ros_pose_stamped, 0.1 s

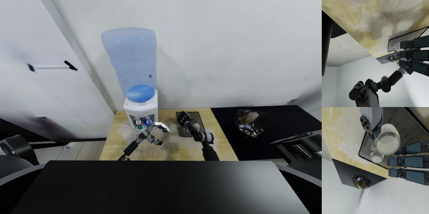R 481 -274 116, -18 -76 -62, -96 27 -6, 45, tips -108 -58 136, -123 -130 137, -84 -130 133, -62 -150 126. L 304 -12 236, -54 -76 -37, 79 -30 -54, 103, tips -109 48 142, -151 163 135, -125 184 133, -99 202 125. Base. Camera 40 1 891, 66 0 -75, 0 -100 1
right_pose: {position: {x: 0.4809, y: -0.2743, z: 0.1162}, orientation: {x: 0.531, y: -0.727, z: 0.285, w: 0.330}}
right_gripper: {position: 0.0454}
right_thumb: {thumb_x: -0.1085, thumb_y: -0.0580, thumb_z: 0.1361}
right_index: {index_x: -0.1232, index_y: -0.1296, index_z: 0.1369}
right_middle: {middle_x: -0.0841, middle_y: -0.1301, middle_z: 0.1328}
right_ring: {ring_x: -0.0616, ring_y: -0.1497, ring_z: 0.1260}
left_pose: {position: {x: 0.3045, y: -0.0123, z: 0.2364}, orientation: {x: 0.585, y: 0.585, z: -0.555, w: 0.092}}
left_gripper: {position: 0.1031}
left_thumb: {thumb_x: -0.1089, thumb_y: 0.0476, thumb_z: 0.1417}
left_index: {index_x: -0.1506, index_y: 0.1631, index_z: 0.1352}
left_middle: {middle_x: -0.1255, middle_y: 0.1841, middle_z: 0.1333}
left_ring: {ring_x: -0.0989, ring_y: 0.2021, ring_z: 0.1250}
base: {forward: 0.0000, left: 0.0000, turn_left: 0.000}

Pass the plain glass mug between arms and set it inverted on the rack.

right_pose: {position: {x: 0.4880, y: -0.2683, z: 0.1180}, orientation: {x: 0.537, y: -0.720, z: 0.284, w: 0.336}}
right_gripper: {position: 0.0439}
right_thumb: {thumb_x: -0.1085, thumb_y: -0.0579, thumb_z: 0.1362}
right_index: {index_x: -0.1231, index_y: -0.1296, index_z: 0.1370}
right_middle: {middle_x: -0.0846, middle_y: -0.1307, middle_z: 0.1329}
right_ring: {ring_x: -0.0617, ring_y: -0.1499, ring_z: 0.1261}
left_pose: {position: {x: 0.3044, y: -0.0122, z: 0.2364}, orientation: {x: 0.585, y: 0.585, z: -0.554, w: 0.092}}
left_gripper: {position: 0.1025}
left_thumb: {thumb_x: -0.1089, thumb_y: 0.0477, thumb_z: 0.1416}
left_index: {index_x: -0.1511, index_y: 0.1636, index_z: 0.1351}
left_middle: {middle_x: -0.1256, middle_y: 0.1843, middle_z: 0.1333}
base: {forward: 0.0000, left: 0.0000, turn_left: 0.002}
